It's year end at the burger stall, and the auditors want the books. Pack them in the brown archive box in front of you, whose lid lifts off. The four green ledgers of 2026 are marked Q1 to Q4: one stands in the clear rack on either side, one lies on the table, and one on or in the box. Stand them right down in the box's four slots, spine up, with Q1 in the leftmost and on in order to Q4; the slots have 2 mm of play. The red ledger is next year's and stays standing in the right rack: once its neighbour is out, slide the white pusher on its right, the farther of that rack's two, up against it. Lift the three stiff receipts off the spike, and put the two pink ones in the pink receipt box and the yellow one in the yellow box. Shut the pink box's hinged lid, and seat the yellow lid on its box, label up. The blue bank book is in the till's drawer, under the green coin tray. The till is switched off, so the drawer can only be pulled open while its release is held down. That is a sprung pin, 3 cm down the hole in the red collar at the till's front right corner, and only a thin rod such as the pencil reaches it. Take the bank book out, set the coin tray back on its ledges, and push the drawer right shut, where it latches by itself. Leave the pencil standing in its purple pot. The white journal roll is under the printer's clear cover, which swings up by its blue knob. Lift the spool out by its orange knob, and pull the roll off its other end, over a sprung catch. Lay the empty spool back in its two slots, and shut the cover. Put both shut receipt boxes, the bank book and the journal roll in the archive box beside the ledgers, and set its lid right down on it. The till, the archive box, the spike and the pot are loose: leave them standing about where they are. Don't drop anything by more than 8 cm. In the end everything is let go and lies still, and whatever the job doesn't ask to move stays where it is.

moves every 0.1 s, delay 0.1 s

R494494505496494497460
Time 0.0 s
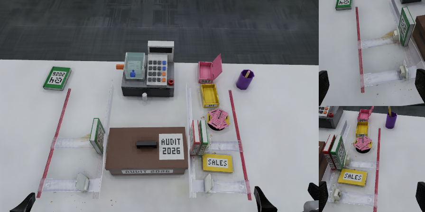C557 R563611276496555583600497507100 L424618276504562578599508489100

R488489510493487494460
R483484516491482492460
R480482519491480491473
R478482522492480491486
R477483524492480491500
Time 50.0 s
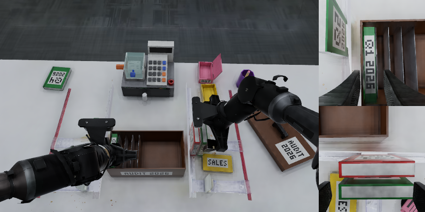C557 R535646321475597499502501600080 L469645308500590543600500500027

R499501501500500500484
R500501501500500500491
R500501501500500500491
R500501500500500500491
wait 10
R500485501503500500490 L507495502499496494510
R500470501507500500490 L514490505497492489510
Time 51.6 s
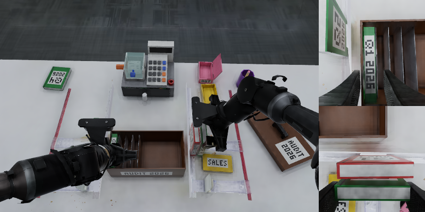C557 R535646321475597500502501600074 L469645308500590543600499500029

R500467501508501500490 L515489505496492489505
R500457501511501500490 L516488505495491488500
R501451501511500500490 L518488505495490487500
R501454500510500500490 L515491505495491489500
R502451499510500500490 L516491505495490488500
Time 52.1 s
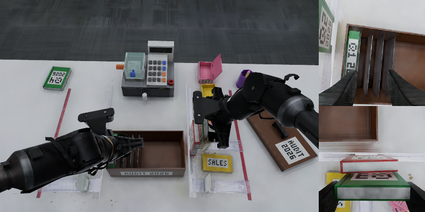C557 R534634322475596511502489599074 L476639310511592539597482515036

R502449499511500500490 L517491506494489487500
R502454498510500500490 L515493505495491489500
R502452498511500499490 L517492506495490488500
R502449498511500499490 L519491507494489486500
R502453498510501499490 L517492507495490488500
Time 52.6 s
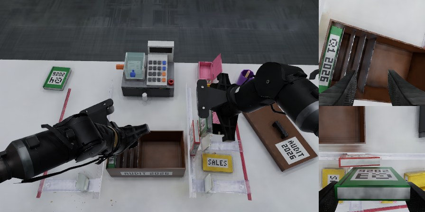C557 R534620322475594523501477597074 L482635312521591535590468529036

R503451498510504503490 L519490507495489486500
R503449497510506506490 L521489508494488485500
R503455497509506506490 L518491508496490487500
R502459496507510511490 L520490509495489486500
R502462496505513515490 L523488510494487484500
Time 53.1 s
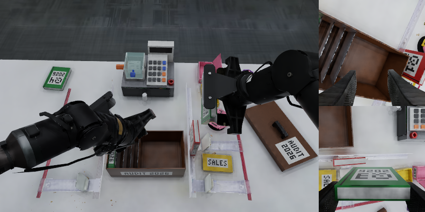C557 R534607322472590533508468595074 L489631314533589532579456543036

R501465496503516519490 L526485511493485482500
R501467495503517520490 L527484511493484480500
R501473495502518521490 L527484512493484480500
R501477497502519521490 L527484512493484480500
R501483498502519520490 L527483513493484480500
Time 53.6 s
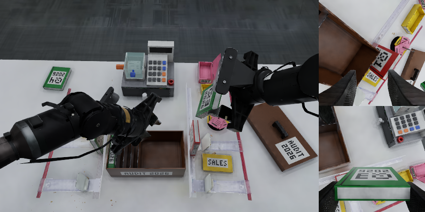C557 R534599322459583539533473590074 L499625317546583532558445560036

R501486498501519520490 L527483513493484480500
R501491498500519520490 L527483513493484480500
R501494498499519520490 L527483512492484480500
R501498499499519520490 L527483512492484480500
R502499499499519519490 L528483511493484480500
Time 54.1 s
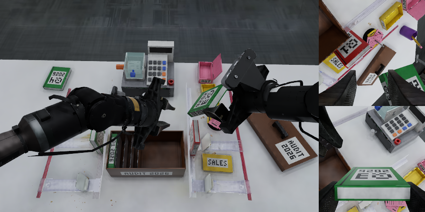C557 R533601321450572547562492578074 L510617322560571537524440577036

R502500499499519519490 L521489508495489486500
R502499499499519519490 L512494505497494492500
R502500500499519520490 L506499502499498497500
R502500500499519520490 L504501501
R501500500499519519490 L503501501
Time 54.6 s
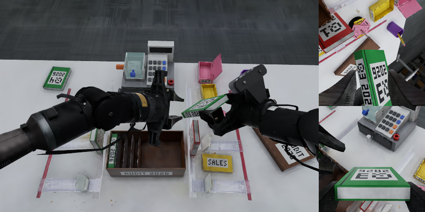C557 R534607321447565555578513561074 L514615323564566540510442581036

R501499499499518519490 L503501502
R500498499499517518490 L503501501
R500497499500515517490 L502500500
R500495500500512514490 L501500500
R500491500502508509490
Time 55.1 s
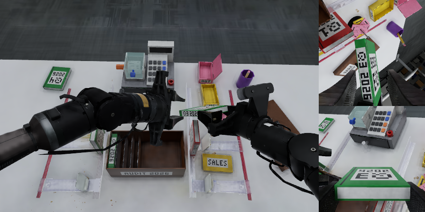C557 R535614321449557564586537536074 L515615323564565540509442581036

R500490500503506508490
R499491499503507509490
R499493499502508511490
R499492499502508510490
R499489499503504507490
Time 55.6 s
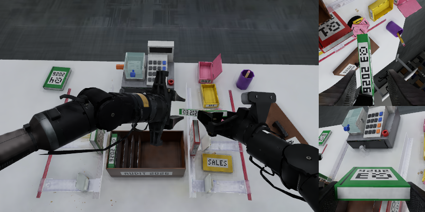C557 R535616321450554568585546526074 L515615323564565540509442581036

R498486499504501504490
R497485499505499502490
R496485499505498501490
R497485499505498501490
R497485499505498501490
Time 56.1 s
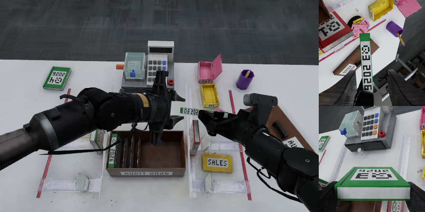C557 R536616321452552570585548522074 L515615323564565540509442581036

R497487499504498501490
R497490499503498501490
R497493500
R497496500
R499498500
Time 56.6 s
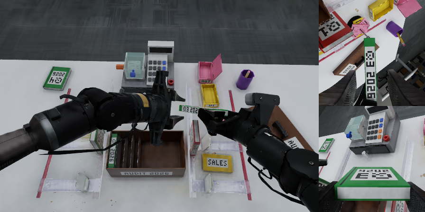C557 R535613321450549571584548525074 L515615323564565540509442581036

hold
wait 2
L505506503
L510510506499499499500
L512513507
L509509505
